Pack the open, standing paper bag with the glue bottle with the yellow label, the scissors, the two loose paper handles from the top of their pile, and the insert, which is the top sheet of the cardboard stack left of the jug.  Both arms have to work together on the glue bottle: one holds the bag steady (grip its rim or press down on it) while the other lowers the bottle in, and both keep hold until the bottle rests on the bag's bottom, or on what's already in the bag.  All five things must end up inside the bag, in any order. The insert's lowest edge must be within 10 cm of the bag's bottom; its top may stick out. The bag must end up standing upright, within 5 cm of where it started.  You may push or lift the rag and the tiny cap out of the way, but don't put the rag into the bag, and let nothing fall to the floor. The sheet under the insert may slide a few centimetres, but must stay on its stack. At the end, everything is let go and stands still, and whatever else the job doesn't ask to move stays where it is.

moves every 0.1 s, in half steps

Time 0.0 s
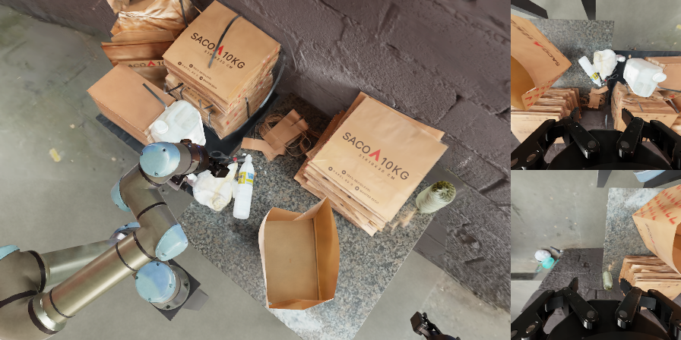C569 R615770247531587539422500563088 L472774361529588538421500562087

L507510512
L516522522
L533548547497502503500
L546566563495502504500
L559588584492502506500
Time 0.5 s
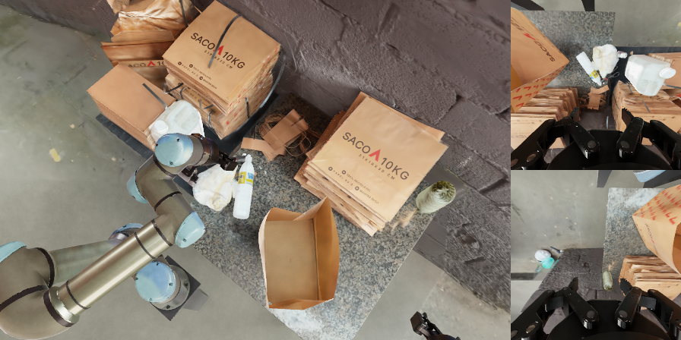C569 R615770247531587539422500563088 L478783370528589536422499563087

L562596587492502506500
L564604591490504508495
L564602591489504509495
L564602591489504509493
L562602591489504509500
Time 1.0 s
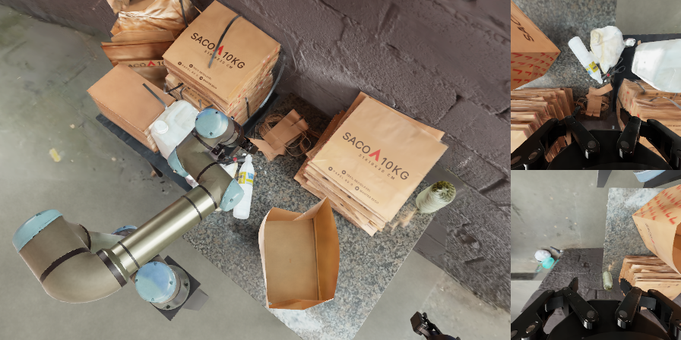C569 R615770247531587539422500563088 L493806390523593527424500565081

L561604589489506509495
L561604589487506510500
L559608586489504509495
L559610586489504511500
L557614580490504508500
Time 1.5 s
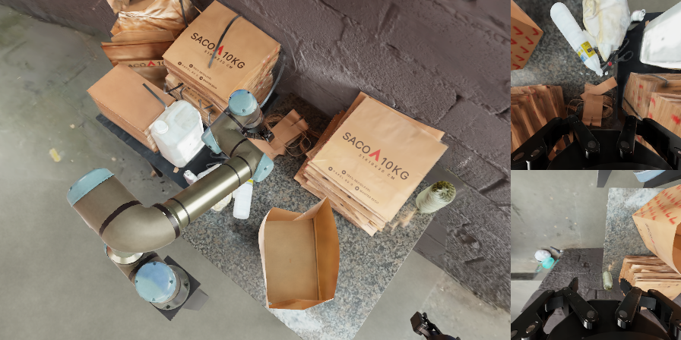C569 R615770247531587539422500563088 L507831410516597518426500568075

L556616577490504508500
L545616561493502505500
L537612552494502507500
L522586532
L515562520
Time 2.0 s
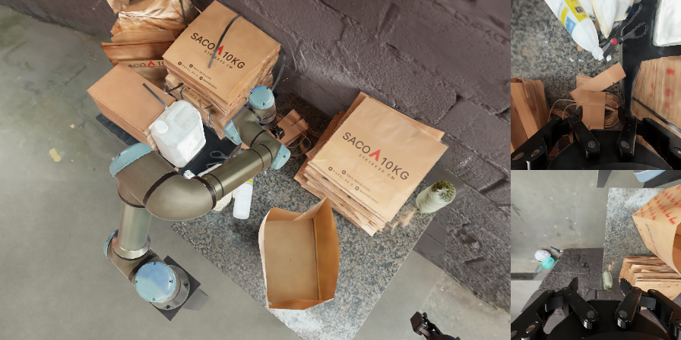C569 R615770247531587539422500563088 L515854422512599513428500569075

L505528507
L502514504
hold
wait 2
L503516501
L506532504
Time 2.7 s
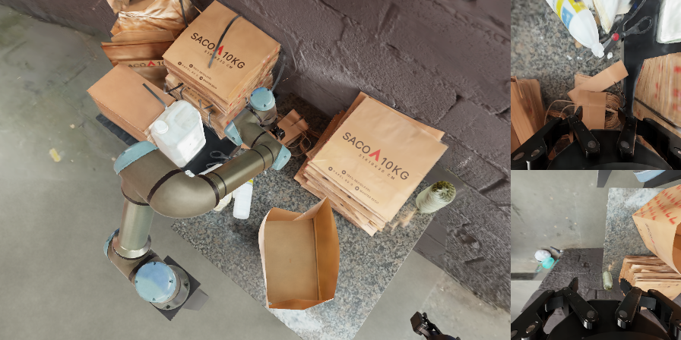C569 R615770247531587539422500563088 L516859423512598513428500569075

L508548503
L510552502500498500500
L507546501
L505536502
L503520501
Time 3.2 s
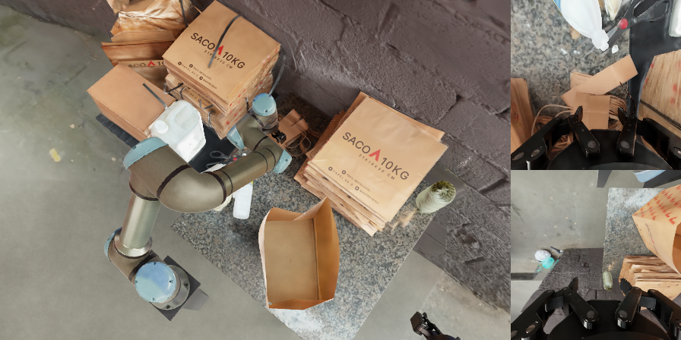C569 R615770247531587539422500563088 L517868424512598513427500568075

L502508499
L500500500498500501460
L500500500500500500460
L502500499500500500460
L502502499500500500460
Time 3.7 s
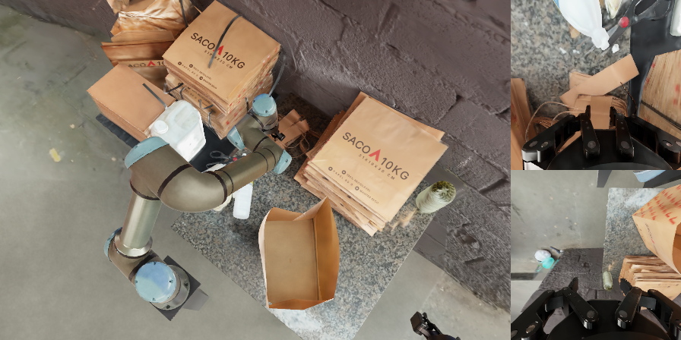C569 R615770247531587539422500563088 L517869424512598513427500568042

L502500499500500500460
L500498500500500500460
L500500500500500500460
hold
hold
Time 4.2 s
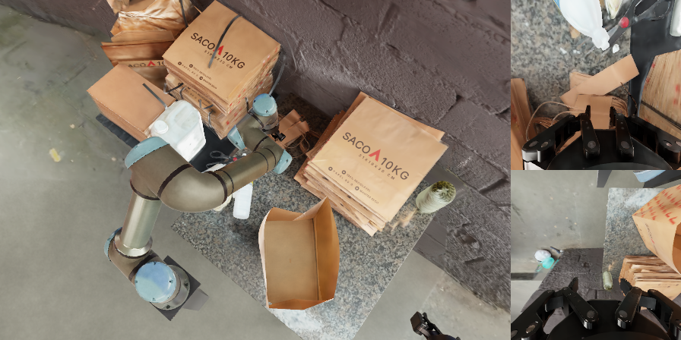C569 R615770247531587539422500563088 L518869424511599513427500568042

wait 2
L498482496
L496466495
L494432492
L491414489
L492416490
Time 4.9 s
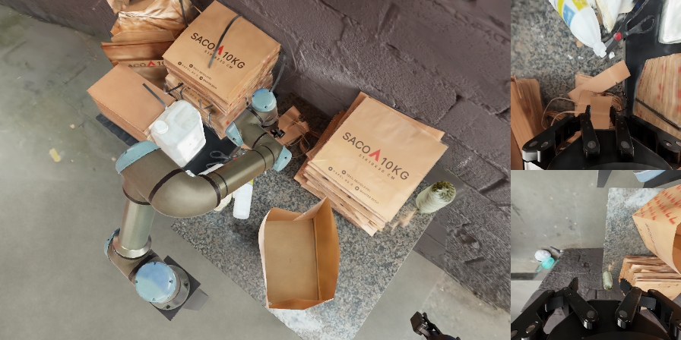C569 R615770247531587539422500563088 L516857422511599513427500568042

L494436492
L498468496
L499486498
hold
hold
L501480497
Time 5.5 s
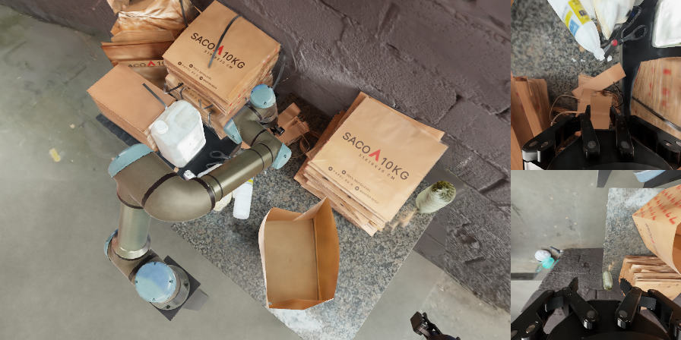C569 R615770247531587539422500563088 L516851421511599513427500568042

L500460496499498503490
L502412490498498505490
L503382486497498508490
L504352474495498509490
L504348464496498510490
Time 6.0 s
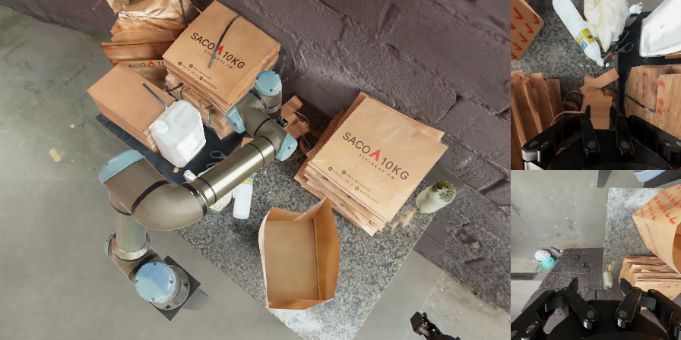C569 R615770247531587539422500563088 L516828417506599510426498567042

L507348445496496512490
L510352431495496513490
L514366410493496514490
L516376398493498514490
L517394378495498513490
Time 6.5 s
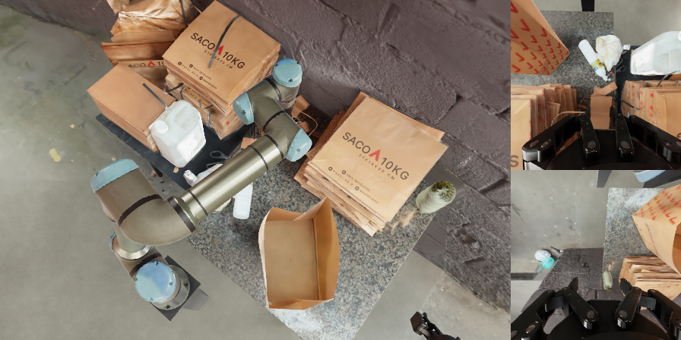C569 R615770247531587539422500563088 L519797399495600505425493566042

L515404370495496513490
L516422357493496514490
L517432354493496514490
L517446348493496514490
L514450345495496513490
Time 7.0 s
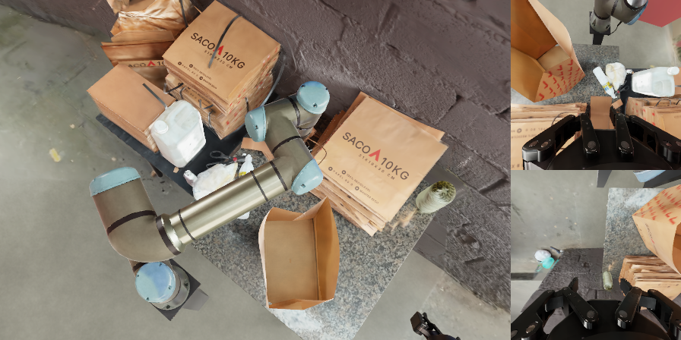C569 R615770247531587539422500563088 L522782369485599500424489564042

L512458341495498513490
L509462340494498511490
L509468338492496512490
L507470339494496511490
L502472339494498511490
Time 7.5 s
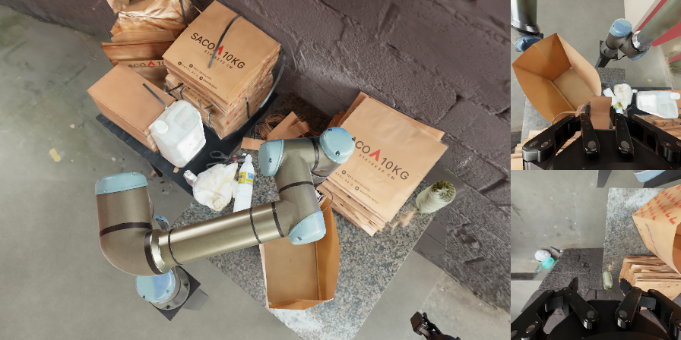C569 R615770247531587539422500563088 L525774332475597494424484563042

L498474338496498510490
L490482342495498509490
L486490346495498509490
L482518378496498506490
L481542406496498506490
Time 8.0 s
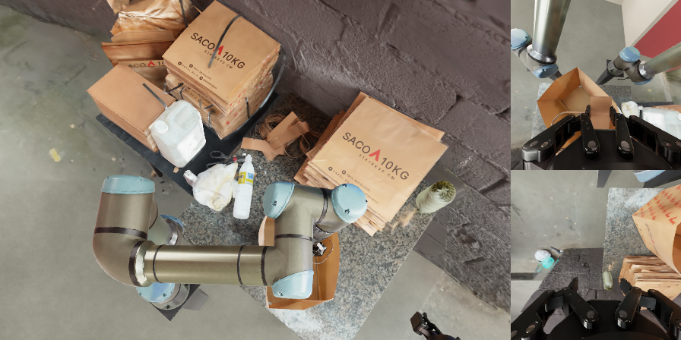C569 R615770247531587539422500563088 L523772296468594490424481562042

L486590450498498505490
L491620469
L499646492
L501646497501500502490
L503644503503500501490
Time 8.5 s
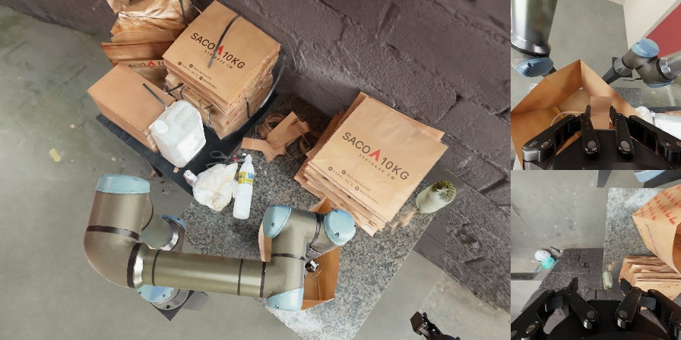C569 R615770247531587539422500563088 L521797290467594489424480562042

L504642505504500500490
L506642504506500500490
L506644504507500501490
L506644504507502501490
L504644505506502500490
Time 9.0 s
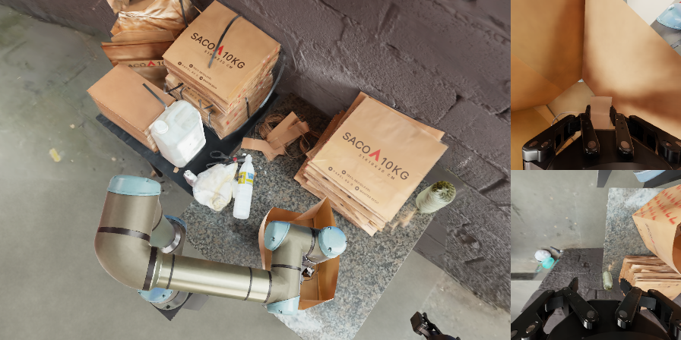C569 R615770247531587539422500563088 L523829291466594494424477561042

L504630505
L503616503504500500490
L503588503
L501570502504500500490
L501554502
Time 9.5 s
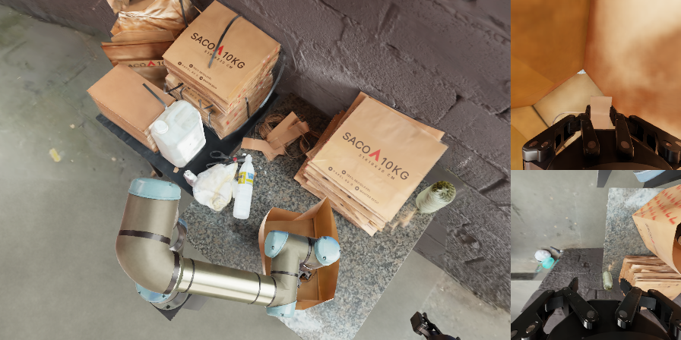C569 R615770247531587539422500563088 L524853292467594497424476561042

L501550502
L499530503
L498514501
hold
hold
hold
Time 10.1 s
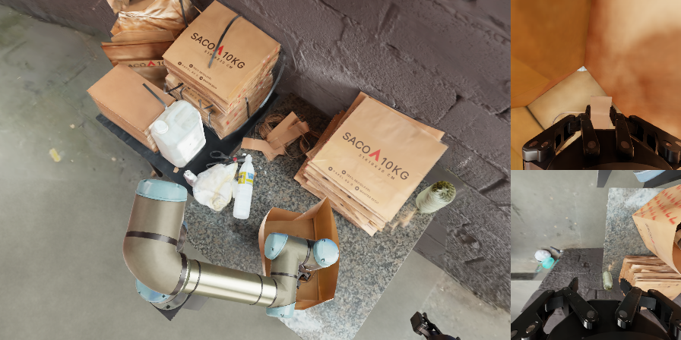C569 R615770247531587539422500563088 L524859292467594497424475561042

L498500501503500501516
L498500501503500501516
L498500501500500500516
L500500500500500500510
hold
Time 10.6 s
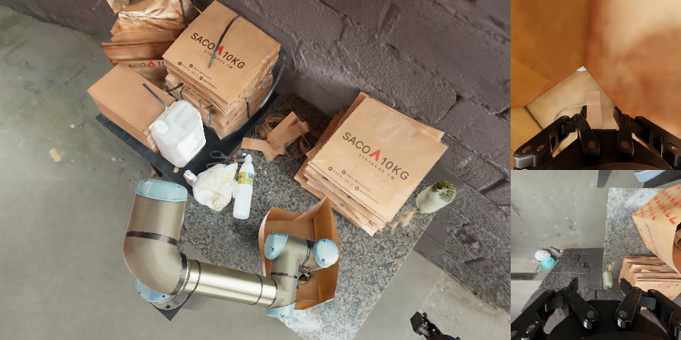C569 R615770247531587539422500563088 L524860292467594498425475561058

hold
hold
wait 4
L500482500
L497464499498500501500
L497428497496500500500
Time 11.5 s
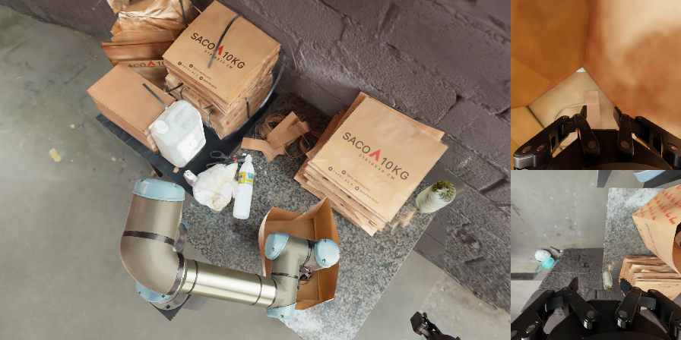C569 R615770247531587539422500563088 L524855292466594498425474561058

L494406496
L494372496494500500500
L492356497494500500500
L494342496492498501500
L493344494494498500500
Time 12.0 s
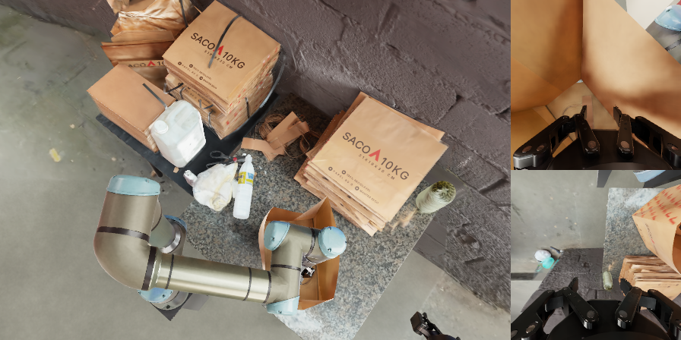C569 R615770247531587539422500563088 L522829291466594494425477561058

L493348499494500500500
L493352503
L490372534498502496500
L491388562500502494500
L488414607503506492500
